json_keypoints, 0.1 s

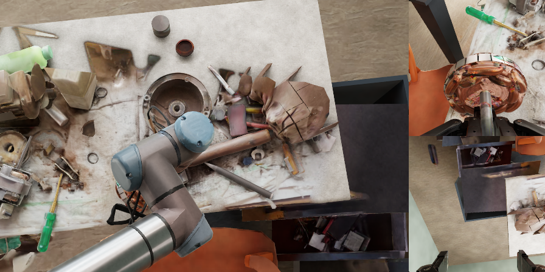R 375 -504 433, 48 -1 -88, 1 100 0, 88. L 396 126 80, -24 36 -90, 90 42 -7, 13. Camera 274 -12 1276, 20 1 -98, 5 -100 0
{"right": {"points": [317.7, -503.0, 538.4, 374.7, -557.4, 433.1, 375.8, -449.8, 433.1]}, "left": {"points": [424.4, 83.1, 188.3, 410.6, 132.9, 78.8, 380.6, 118.8, 81.2]}}

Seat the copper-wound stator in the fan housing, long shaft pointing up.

{"right": {"points": [317.7, -503.0, 538.5, 374.7, -557.4, 433.2, 375.8, -449.8, 433.1]}, "left": {"points": [449.0, 101.2, 223.6, 439.7, 119.0, 104.9, 420.9, 112.3, 107.1]}}
